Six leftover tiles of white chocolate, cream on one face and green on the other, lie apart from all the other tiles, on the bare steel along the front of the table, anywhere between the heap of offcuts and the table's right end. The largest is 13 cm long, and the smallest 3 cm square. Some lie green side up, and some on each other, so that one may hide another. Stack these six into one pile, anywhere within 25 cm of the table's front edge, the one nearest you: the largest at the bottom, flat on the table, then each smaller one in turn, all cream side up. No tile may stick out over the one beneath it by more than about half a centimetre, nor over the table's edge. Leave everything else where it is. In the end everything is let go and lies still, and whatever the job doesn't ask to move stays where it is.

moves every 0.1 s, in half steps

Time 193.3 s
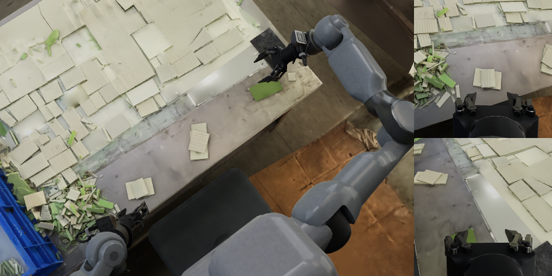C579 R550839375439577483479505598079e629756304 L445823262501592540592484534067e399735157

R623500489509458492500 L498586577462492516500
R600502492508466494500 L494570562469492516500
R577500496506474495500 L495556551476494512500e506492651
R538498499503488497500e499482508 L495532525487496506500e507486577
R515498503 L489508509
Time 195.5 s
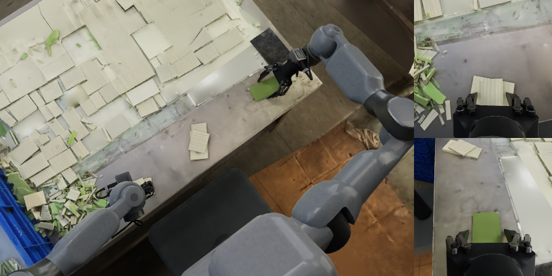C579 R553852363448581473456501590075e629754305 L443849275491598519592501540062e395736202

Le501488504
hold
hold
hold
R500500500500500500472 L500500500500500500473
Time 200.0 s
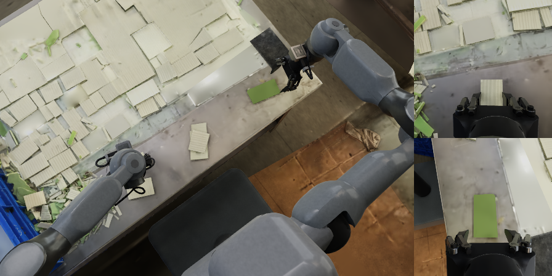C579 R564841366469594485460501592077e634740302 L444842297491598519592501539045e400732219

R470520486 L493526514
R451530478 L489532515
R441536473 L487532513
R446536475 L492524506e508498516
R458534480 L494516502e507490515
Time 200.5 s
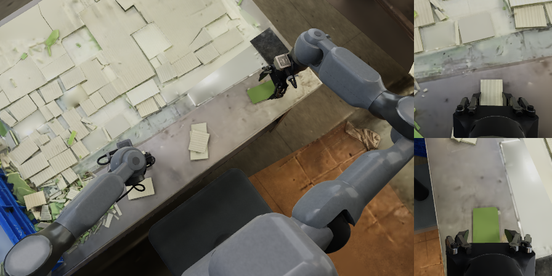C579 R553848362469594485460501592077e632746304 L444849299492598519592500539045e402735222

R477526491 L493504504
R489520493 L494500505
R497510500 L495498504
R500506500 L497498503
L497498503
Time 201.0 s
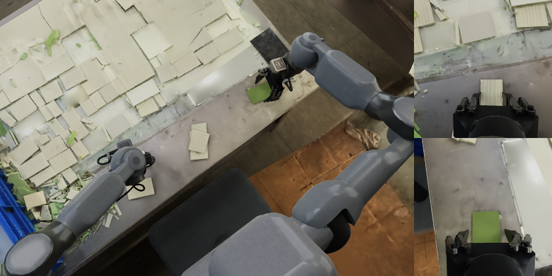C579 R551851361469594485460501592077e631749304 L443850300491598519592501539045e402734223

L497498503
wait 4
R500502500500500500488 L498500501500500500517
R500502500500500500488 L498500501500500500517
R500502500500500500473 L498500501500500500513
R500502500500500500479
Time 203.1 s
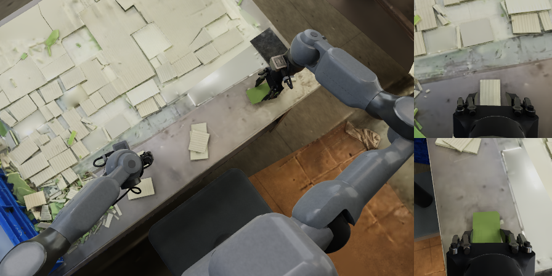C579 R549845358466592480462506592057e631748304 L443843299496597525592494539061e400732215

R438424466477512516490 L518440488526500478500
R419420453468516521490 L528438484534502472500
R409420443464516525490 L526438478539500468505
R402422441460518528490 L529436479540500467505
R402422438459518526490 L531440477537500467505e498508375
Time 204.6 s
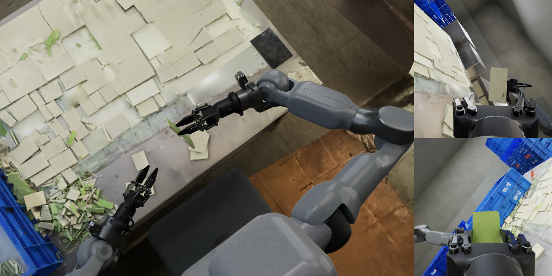C579 R480789313410505457477578558057e628761303 L462794287549505587546414479074e398738157

R417428428461514525490e483554488 L514454483531500472500
R433440438468510521490e480550491 L513464487525500474500
R447452448476508518490 L511474491519500479500e487506550
R471470472486504509490 L503488497510498490500e491494536
R493486485495500504490
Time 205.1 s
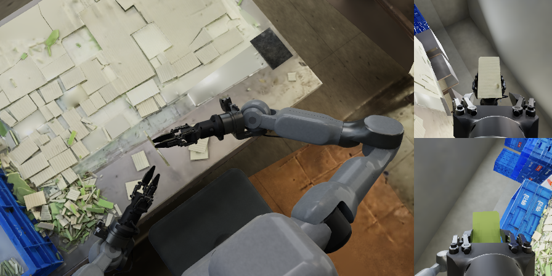C579 R465777300407481469470586540057e624773300 L466784284548477585529413460075e396741166

R500492500 L494502502
R500494500 L494500502
R500492500 L494500502
R500492500
R500494500
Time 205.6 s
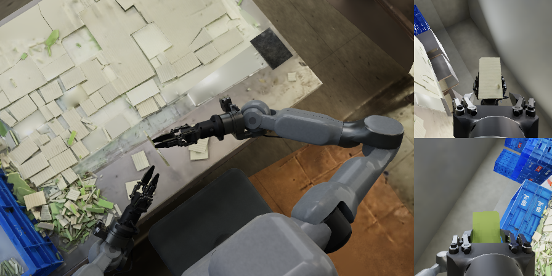C579 R464777300407481469469586540057e624773300 L465784284547477585529413460075e396741166

R500496500
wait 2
L500494513
L502488527
L503480541
L504478549500502500500e491476555
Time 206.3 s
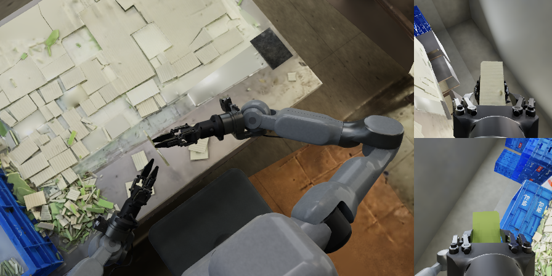C579 R464777300407481469469586540057e624773300 L465782291547477585529413461075e395740170

L508482540e491474555
L515488527
L511498517
L510498510
L507500505
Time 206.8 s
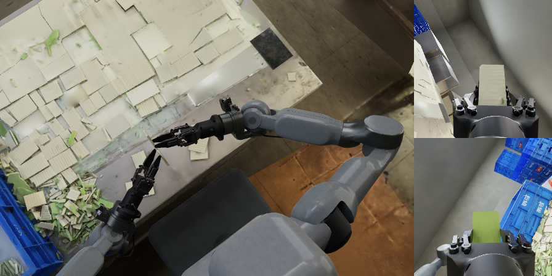C579 R464777300407481469469586540057e624773300 L467780296547477585529413460075e394738178

L504500502e499492511
Le499492508
hold
hold
hold
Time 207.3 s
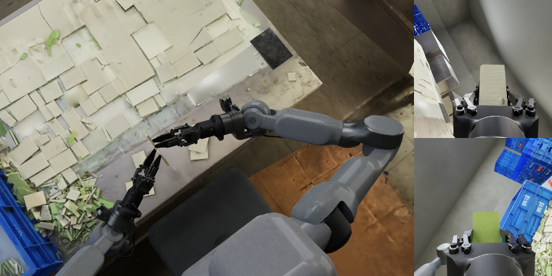C579 R464777300407481469469586540057e624773300 L467780296547477585529413461075e394737179

L504496499500502500490
L506496498500502500490
L504496499500502500475
L502498499500500500480
L500500500500500500488
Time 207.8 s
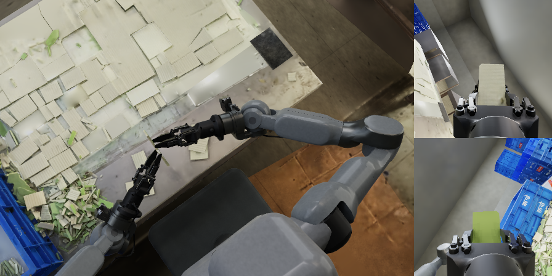C579 R465776300407481469469586540057e624773300 L468779296548477585529413461058e394737179

L500500500500500500490
L500500500500500500490
L500500500500500500490
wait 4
R500500500500500500517
R500500500500500500517
R512504508502498499513 L495500497
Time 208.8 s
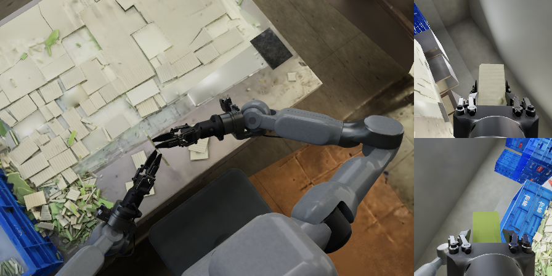C579 R465776300407481469469586540071e624772300 L468779296548477585528413461057e394736179

R524506516 L490500490
R529524525513494494500 L485506489497500505490
R528542524524488491500 L487510487493502511490e500474482
R519558526534482488500 L488514489491502515490e502468477
R511574520541476484500 L492518491490500519490
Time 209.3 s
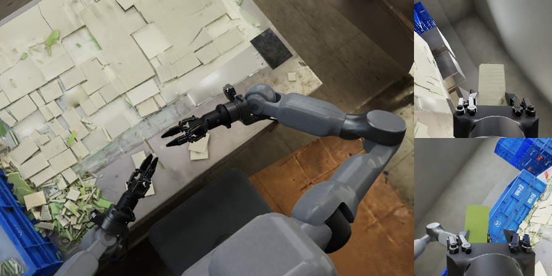C579 R471788304411496455469579553072e622769304 L464782294550486586535413465057e394732174

R504578520547474485500 L495522491487500521490
R498580517548472483500 L498522491485502523490
R496580517548470483505e444490549 L496520493486502524490
R496578514550470485505e446482550 L496520493486502524490
R499580514551470484505 L498522491485502523490
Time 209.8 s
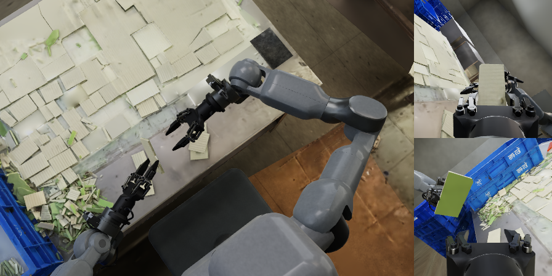C579 R473811307428535440463554576076e610769314 L463789292551509586553418477057e395725167

R500576513548470483500 L498522491487502521490
R507566512547466487500 L496520493488502523490
R515556511544462490500 L496518493488500523490
R525544518540458492500 L499512496490500516490
R534534519537454495500e461458535 L502510496492502512490
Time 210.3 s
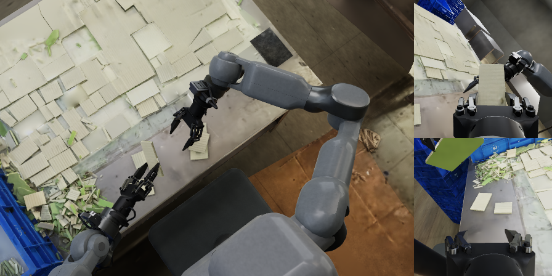C579 R478828311455566441439526575078e598765322 L462794290548528583567427486057e397720164

R540526524537452498500e467454532 L500506497496502508490
R546526527539450497500
R546524527537452495500
R545524523536452496500
R544522518533452496500e487458516
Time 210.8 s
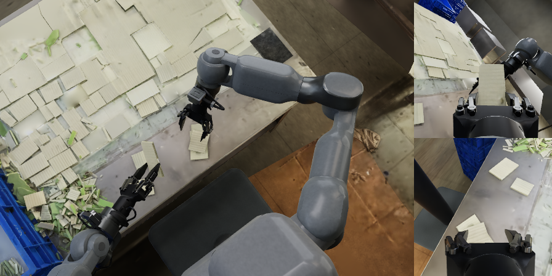C579 R490836318482586453411506546078e592757327 L462794290548530583568428486057e397719164

R542522517530456496500e491454515
R535518518527464498500
R529514513522472498500
R518508506512486498500
R507500499e498484504
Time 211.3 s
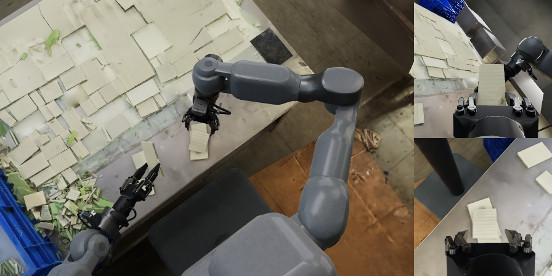C579 R496839321493594466403501523078e591752329 L462795290548530583568428486057e397719164

R504500502e498484504
R504500502
hold
hold
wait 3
R498516488
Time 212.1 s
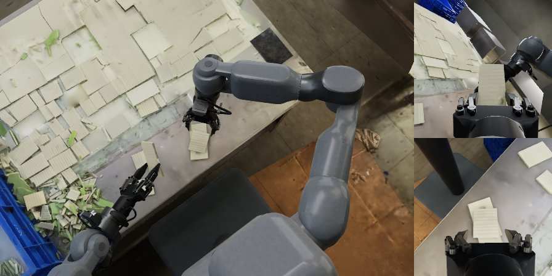C579 R497839321493594466403501524078e591750329 L462795290548530583568428486057e397719164

R495532478
R496546470
R496550470e483500504
R498538478e484490506
R502522493
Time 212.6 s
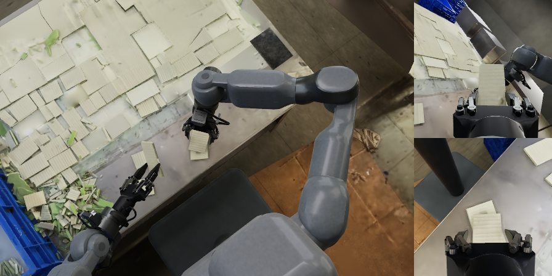C579 R496849315493594466403502524078e590750329 L462795290548530583568428486057e397719164

R497508500
R499504498
hold
hold
R500502500500498500470
R500502500500498500470
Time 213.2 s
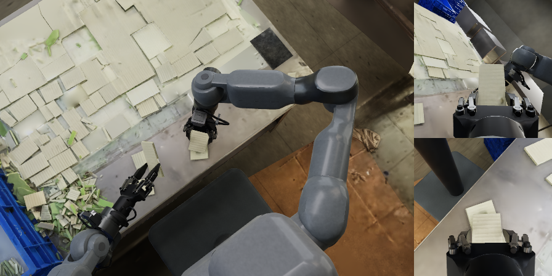C579 R496850315493594466403501523065e589750330 L462795290548530583568428486057e397719164

R500502500499500498480
R500500500499500498490
R500500500500500500490
R500500500500500500490
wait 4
R500490500 L514520504495500509490
R500480500 L529540510487500519490
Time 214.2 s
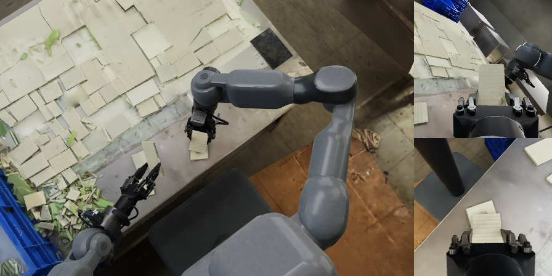C579 R496849315494594466403502523060e589750330 L463798291545535582572432489057e397718169

R505466506 L553556514480504529490
R510456515501498502490 L562566516475504536490
R523452528501496502490e521458501 L574574517472504539490
R532450536501494502490e527452498 L577580517472504541490
R549452550503494500490 L579580517470504543490
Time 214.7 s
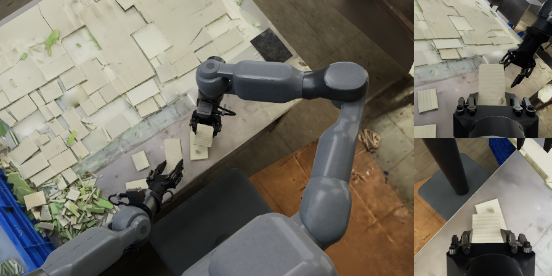C579 R501840319495594465402502520060e593743330 L476816295529565570591459500057e398710202

R555452553501494502490 L579580520469504541490
R555456553501496502490 L574576524472504539490e586532676
R549456553501496502490 L567574525475504539490e591554651
R539462543500496500490e521462493 L555560519480502529490
R531470537e515460496 L547546519484500521490
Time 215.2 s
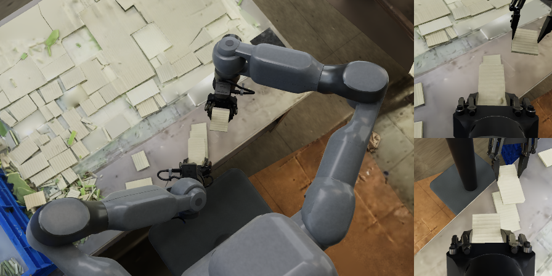C579 R514829331497593464401502513060e601737327 L494836300501587549600497503057e421717246

R516482523 L522526511492498512490e528542534
R506492511 L511506507e497532503
hold
hold
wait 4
L500508516
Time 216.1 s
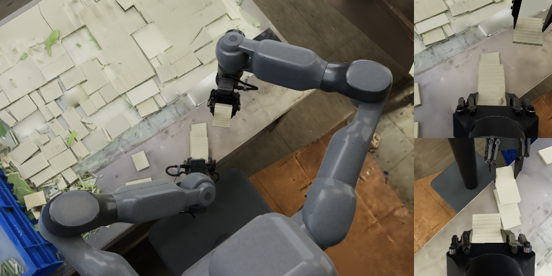C579 R516828333497594465401502514060e602734327 L496839301498588547600500504057e424723250

L497518531
L498526548e489558496
L496534555e488574495
L496534545
L498528535
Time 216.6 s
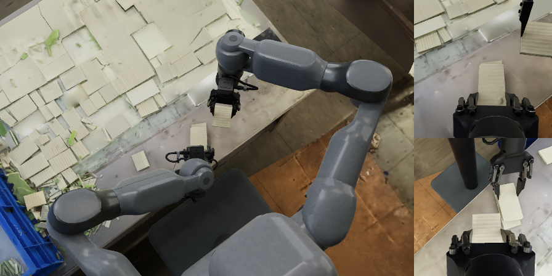C579 R516828333497594465401502513060e602734327 L495845312498588548600500504057e423734250

L501522517e496540495
L499518506e490542488
L502510499
hold
hold
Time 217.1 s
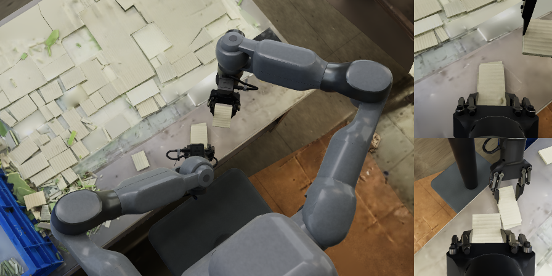C579 R516828333497594465401502513060e602734327 L495848314498588547600500504057e423739249

hold
L500500500500500500517
L500500500500500500517
L500500500500500500513
hold
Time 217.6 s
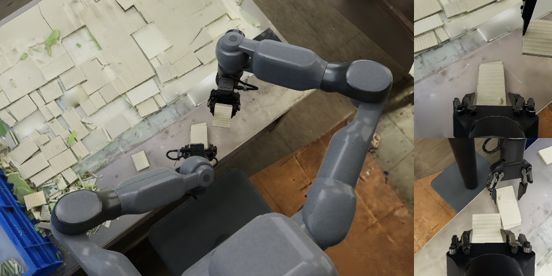C579 R516828333497594465401502513060e602734327 L495848314498588548600500504073e422739249

hold
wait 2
L495488497500504500500
L489476493500508500500
L469466481502520499500
L455464467502532499500e437460433
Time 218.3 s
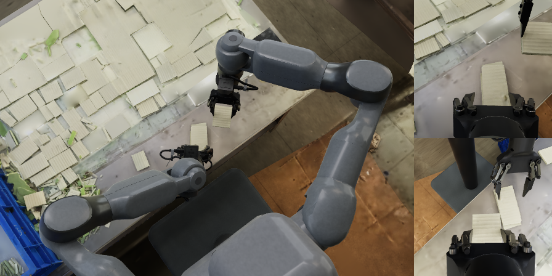C579 R516828333497594465401502513060e602734327 L491843311504588548600500493073e417733243

L425474450498544501500e424450408
L419480440497554500500
L402484435498556501505
L400486432500558503505
L397492432500556503500e478424420
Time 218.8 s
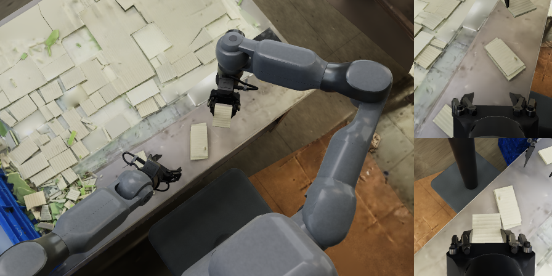C579 R516828333497594465401502513060e602734327 L472839298526588541585500447077e402720219

L397496435498556501500e489434436
L392502439498556504500
L389506441500556503500
L398506442498554501500
L399508446500548503500
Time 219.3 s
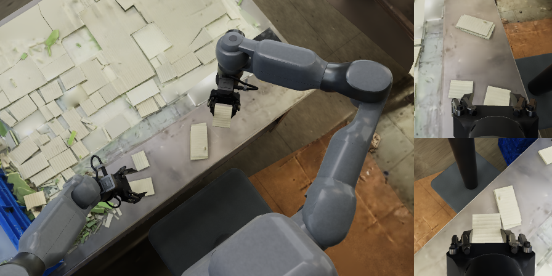C579 R516828333497594465401502513060e602734327 L448839280543588521544500410078e400709207

L419506458500540503500
L434506467500530503500
L464502485501516502500
L486500496
hold
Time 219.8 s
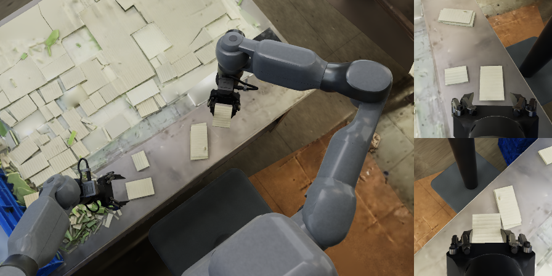C579 R516828333497594465401502513060e602734327 L435840274546588512522501403078e400709206

hold
L511508501
L524518504
L538530505
L546534506
L538532505
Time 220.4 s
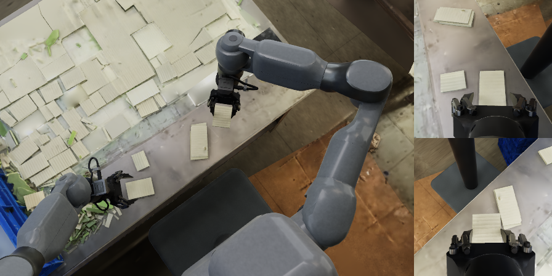C579 R516828333497594465401502513060e602734327 L442846275546588511522501402078e400712211

L528528503
L513522503
L506516501
L501506502
hold
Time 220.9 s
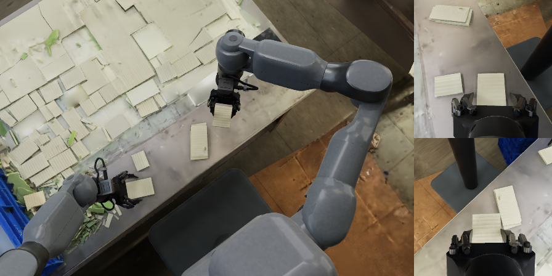C579 R516828333497594465401502513060e602734327 L444850275546588511522501402078e400714213

hold
hold
L501500502500500500470
L501500502500500500470
L500500500500500500480
L500500500500498500490
